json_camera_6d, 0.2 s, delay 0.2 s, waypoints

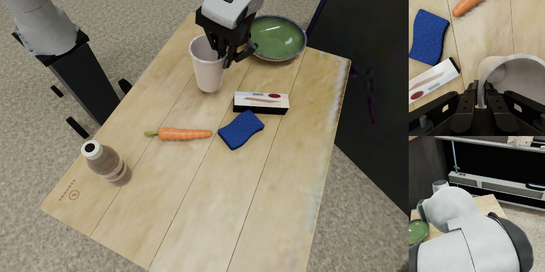R 51 -188 548, -9 42 91, -84 -51 16, 8. Camera 542, 0 -45 -89
{"arm": {"position": [0.051, -0.188, 0.548], "rotation": [-0.530, 0.750, -0.396, -0.844, -0.514, 0.156], "gripper": 0.008}}

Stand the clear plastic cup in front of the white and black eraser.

{"arm": {"position": [0.083, -0.196, 0.575], "rotation": [-0.533, 0.752, -0.388, -0.840, -0.526, 0.133], "gripper": 0.000}}
